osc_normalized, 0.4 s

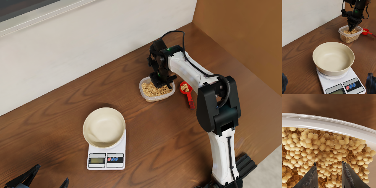R 472 -327 75, 15 -3 -99, -13 -99 1, 25. L 311 173 262, 55 -80 -24, -82 -57 0, 88. Camera 146 -7 792, 40 -27 -88, -55 -84 0

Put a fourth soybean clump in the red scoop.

[-0.091, 0.160, -0.116, 0.006, 0.026, -0.004, 0.42, 0.000, 0.000, 0.000, 0.000, 0.000, 0.000, -0.97]
